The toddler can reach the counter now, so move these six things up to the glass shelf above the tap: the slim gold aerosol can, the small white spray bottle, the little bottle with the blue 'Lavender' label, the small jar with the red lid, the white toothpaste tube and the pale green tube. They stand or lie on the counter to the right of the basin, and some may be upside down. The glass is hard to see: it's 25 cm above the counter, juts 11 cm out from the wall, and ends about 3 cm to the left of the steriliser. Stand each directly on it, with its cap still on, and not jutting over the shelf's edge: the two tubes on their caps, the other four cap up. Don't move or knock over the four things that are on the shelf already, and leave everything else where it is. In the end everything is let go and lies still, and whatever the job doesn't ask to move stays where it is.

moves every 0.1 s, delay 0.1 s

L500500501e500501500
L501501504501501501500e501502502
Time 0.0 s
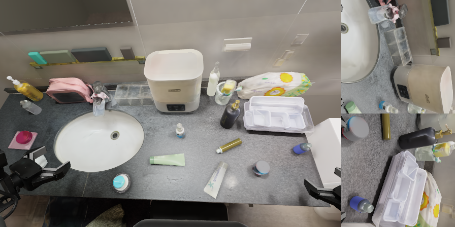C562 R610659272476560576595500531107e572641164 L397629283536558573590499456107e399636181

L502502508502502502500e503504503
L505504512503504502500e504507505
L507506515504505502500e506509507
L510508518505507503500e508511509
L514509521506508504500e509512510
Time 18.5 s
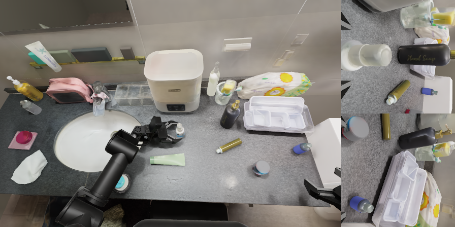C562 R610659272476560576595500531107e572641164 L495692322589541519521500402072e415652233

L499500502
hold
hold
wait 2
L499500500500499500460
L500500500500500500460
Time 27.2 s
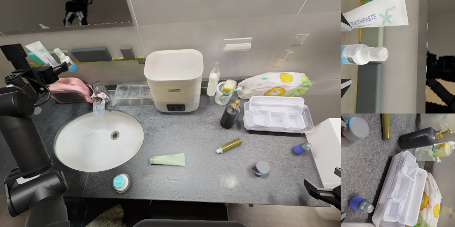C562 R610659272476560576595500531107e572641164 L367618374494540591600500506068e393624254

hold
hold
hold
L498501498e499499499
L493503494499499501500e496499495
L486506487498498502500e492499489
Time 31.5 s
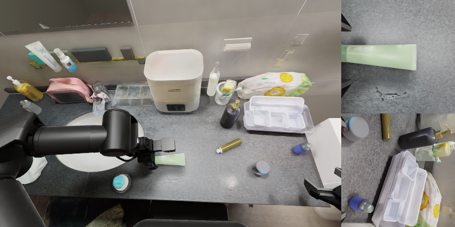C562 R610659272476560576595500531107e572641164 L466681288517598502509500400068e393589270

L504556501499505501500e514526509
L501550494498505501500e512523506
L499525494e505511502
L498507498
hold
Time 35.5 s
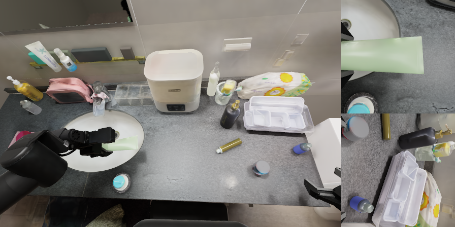C562 R610659272476560576595500531107e572641164 L419660299521596520516517403041e368596217

L459474560526481490490e508531481
L455470560528479488490e511538484
L453467559529479486490e515544491
L454465557529479484490e519547499
L457465555529479483490e523549509
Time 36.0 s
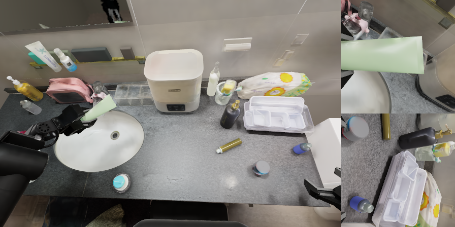C562 R610659272476560576595500531107e572641164 L396643333523563574558552438041e375616210

L463466552529480482490e527548518
L470468549528481481490e530545526
L478470546526483481490e532540533
L487471544523486482490e533534538
L495473542521488483490e532526541
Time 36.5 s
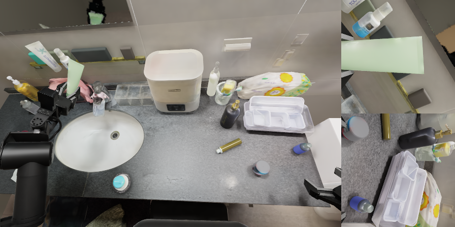C562 R610659272476560576595500531107e572641164 L382628356508519598587547484041e388636219

L501473539519490484490e530519540
L507477533515493486490e527513537
L509479527512495488490e523508531
L508484521509496491490e517504524
L506490513505498495490e510502515
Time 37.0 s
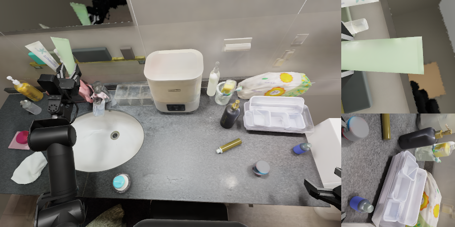C562 R610659272476560576595500531107e572641164 L384616372493491599597524509041e402644236

L503496505e504500506
hold
hold
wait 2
L498502502e501500502
L494505508503498497490e506501508
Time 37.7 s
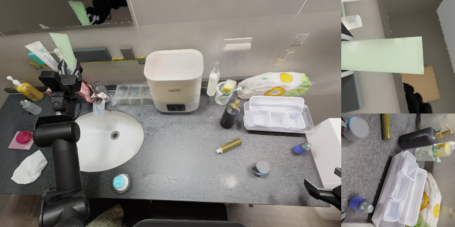C562 R610659272476560576595500531107e572641164 L385615375492488599597521510041e405645240

L491510516506497494490e513501516
L492516522507497492490e518500523
L495518524507496492490e521498527
L501518524507497492490e521496528
L507517522506498492490e520495526
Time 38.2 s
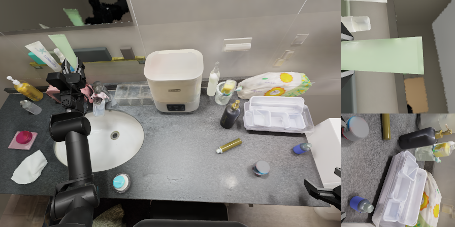C562 R610659272476560576595500531107e572641164 L382620384485478596598508517041e412644248

L509513517505498494490e516495521
L508507511503499497490e510496513
L504503505e504498505
hold
hold
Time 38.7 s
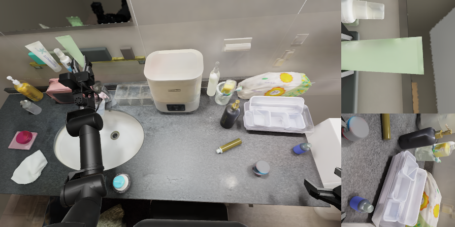C562 R610659272476560576595500531107e572641164 L385625389481474595598499520041e418643255

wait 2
L500501500
L500502500
L500503500
L501503500
L501503500
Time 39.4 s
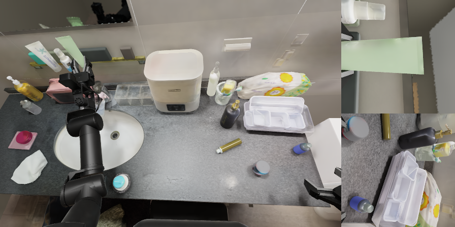C562 R610659272476560576595500531107e572641164 L384626389481474594598500520041e418642256

L501503500
L501503500
L501503500e494498499
L501503500e494498499
L500504500
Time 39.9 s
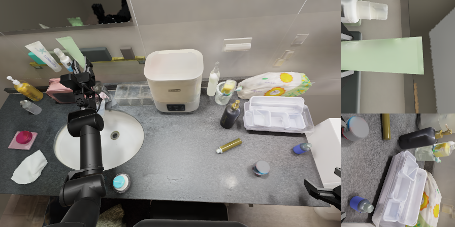C562 R610659272476560576595500531107e572641164 L385626389480473594598499520041e418642255

L500506500
L500505500
L501504500
L501504500
L501505500
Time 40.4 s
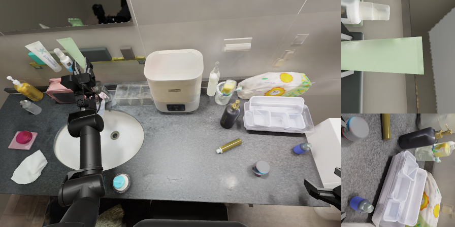C562 R610659272476560576595500531107e572641164 L384627389481473594598500520041e417642256

L501506501
L501507501
L500500500500500500490
hold
hold
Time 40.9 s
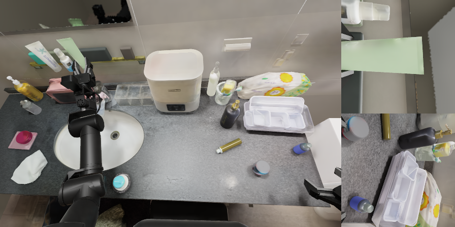C562 R610659272476560576595500531107e572641164 L384627389481472594598500520041e417642256

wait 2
R500500500500500500478 L500501500500500500540
R500500500500500500478 L500501500500500500540
R500500500500500500484 L500501500500500500536
Re505495495 L500501500500500500518
Re505495495 L500501500500500500505
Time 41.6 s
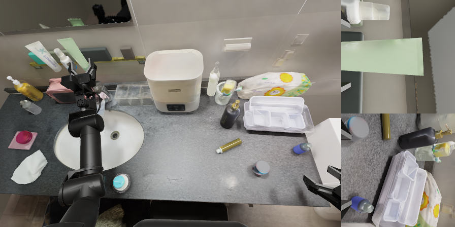C562 R610659272476559577595500531085e572641164 L384627389481472594598500520078e417642256

hold
hold
L502493491
L505485481
L506478471
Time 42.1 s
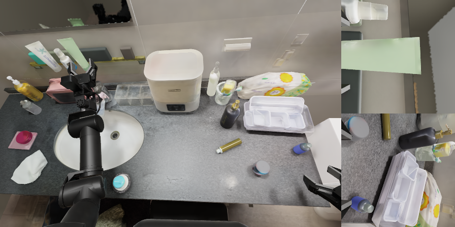C562 R610659272476560576595500531085e573640163 L385625387481473594598500520080e417643253

L507474465
L507476468
L506480473
L503490485
L500497495
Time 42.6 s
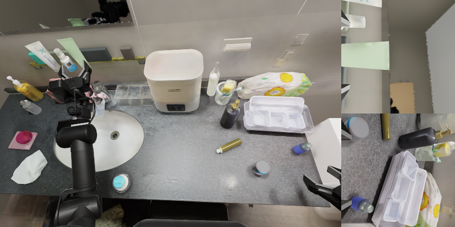C562 R610659272476560576595500531085e573640163 L388615373481472594598500520080e413649239

hold
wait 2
R497499504500498499500e503500502
R487495514501491497500e512501507
R472491527502482494500e523502515
R459489535503474490500e534502524
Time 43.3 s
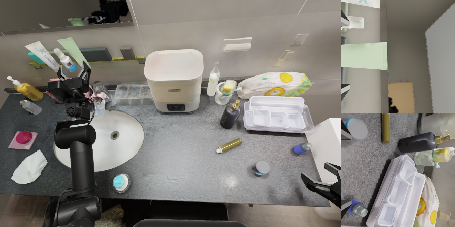C562 R606658275471560574592496539085e577640165 L388614373481472594598500520080e413649238

R448488536502467486500e542499531
R442491531501463483500e547494537
R441496523499460480500e550489542
R445503511497458476500e549482545
R455509500496459473500e547475545
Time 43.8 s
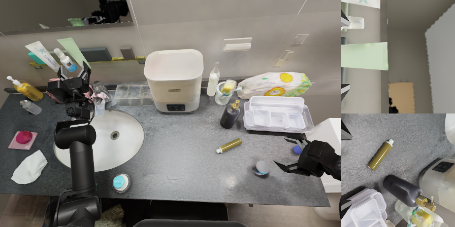C562 R580655290451573547546475585085e599636181 L388614373481472594598500520080e413649238

R470516490494461471500e542470543
R487519483492465470500e537466540
R502519481491469471500e531464536
R513517481492474473500e525465530
R519513484493480476500e518469522
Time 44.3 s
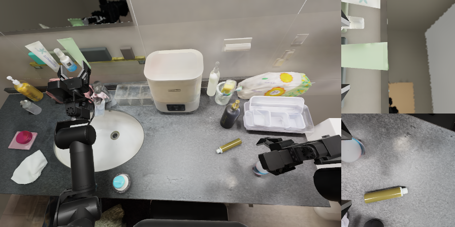C562 R571664283478597509473485595085e619621200 L388614373481472594598500520080e413649238

R518508487494486482500e512476516
R512504493497492489500e507485509
R506502497499497496500e503494504
R501500499
hold
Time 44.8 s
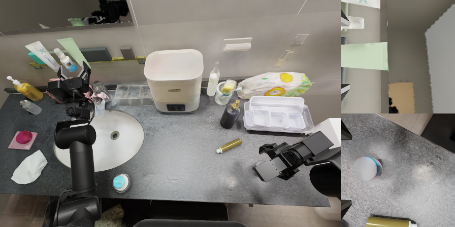C562 R577667278499600500455500589085e625612206 L388614373481472594598500520080e413649238

hold
hold
R501512502e498504501
R502539502e495512499
R501560497e492518497
R499553492e493515498
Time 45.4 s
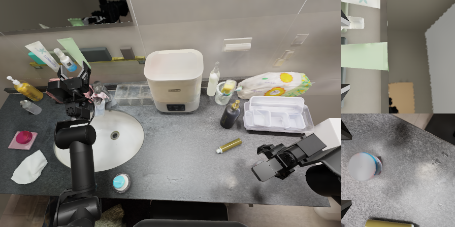C562 R578677279500600501455499589085e624614205 L388614373481472594598500520080e413649238

R498525494e496508500
R499506499
hold
hold
hold
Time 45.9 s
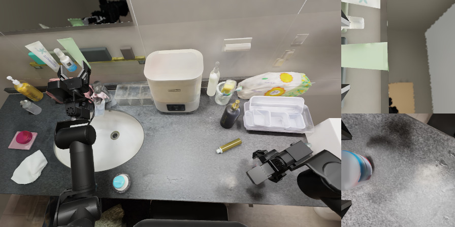C562 R577687277499600500455500589085e622617205 L388614373481472594598500520080e413649238

R499500500500500499460
R499500500500500500460
R499500500500500500460
R500499500500500500460
R500500500500500500460
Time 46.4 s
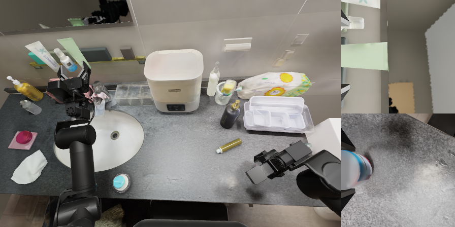C562 R577687277500600500455500589055e622617205 L388614373481472594598500520080e413649238

R500500500500500500460
R500486500
R500472500
R500465502
R500466501
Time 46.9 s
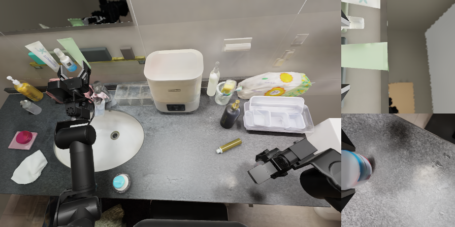C562 R577680277500600499455501589055e623615205 L388614373481472594598500520080e413649238

R500480501e508480506
R500494501e506485505
hold
hold
hold
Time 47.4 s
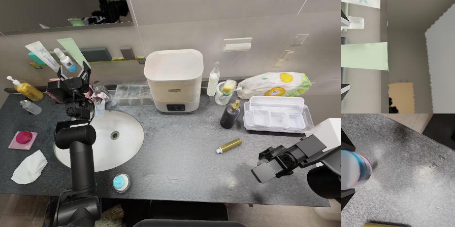C562 R577673277500600500455500589055e625610206 L388614373481472594598500520080e413649238

hold
R494501501500500503490e499503500
R478505503501500511490e495512498
R455508507502501521490e490525496
R433505511504502531490e483536496
R413493516506502540490e476544497
R401476521506504547490e468549500
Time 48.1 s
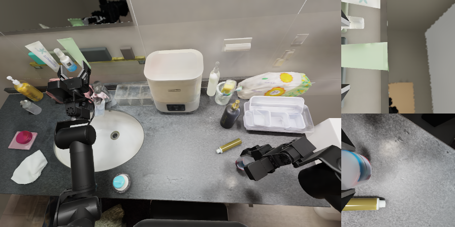C562 R554674282463593506460478589055e620620206 L388614373481472594598500520080e413649238

R396453527507506552490e461551505
R400430531507507555490e454550509
R413411532506508557490e449546514
R433401532504509556490e447539516
R454400529502508552490e447532518
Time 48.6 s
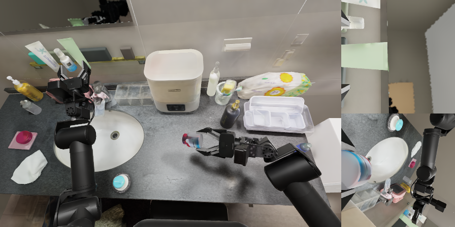C562 R504634299404509527519450584055e597645210 L388614373481472594598500520080e413649238

R473408525500507546490e450524518
R487424521498505539490e457517516
R495445515497503529490e467511513
R498469509498502517490e480506508
R499488503500501506490e492502503
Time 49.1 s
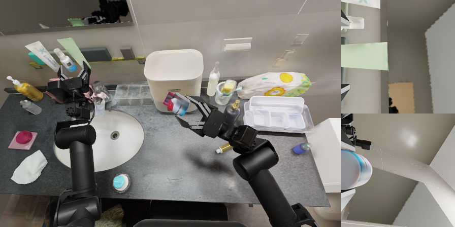C562 R498601309418454536551473582055e578654217 L388614373481472594598500520080e413649238

R500498501
hold
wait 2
L506495500501501500500e499500500
L522482500505505501500e497498500
L546466498509510501500e493497500
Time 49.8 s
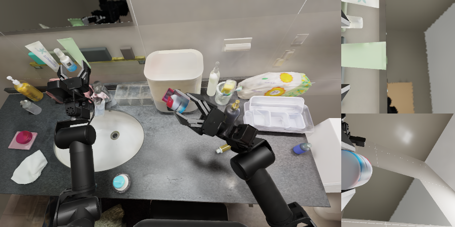C562 R497599309420452536552474581055e577655218 L390613372482471594598499519080e412649238

L570454493512515500500e489495499
L590448485514520500500e486493499
L604450473514525497500e484492498
L611458460513529494500e482490497
L611470447509531490500e480489496
